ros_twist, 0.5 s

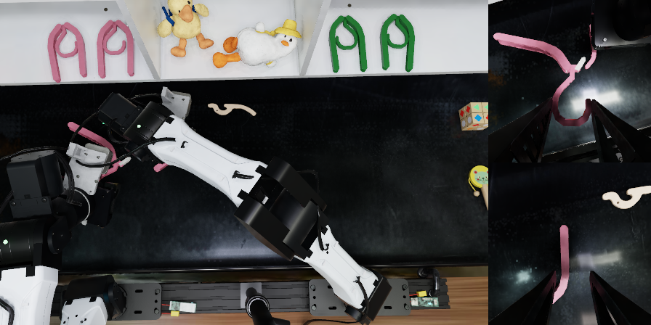R 328 122 53, 30 -5 -95, -19 -98 -1, 40. L 213 235 150, 48 -16 -86, -30 -95 1, 46. Camera 67 -9 891, 24 -2 -97, -2 -100 1

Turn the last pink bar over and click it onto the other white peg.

right_twist: {linear: {x: 0.000, y: 0.000, z: 0.000}, angular: {x: 0.00, y: 0.01, z: 0.00}}
right_gripper: {position: 0.040}
left_twist: {linear: {x: -0.002, y: 0.001, z: -0.003}, angular: {x: 0.00, y: 0.02, z: 0.01}}
left_gripper: {position: 0.000}
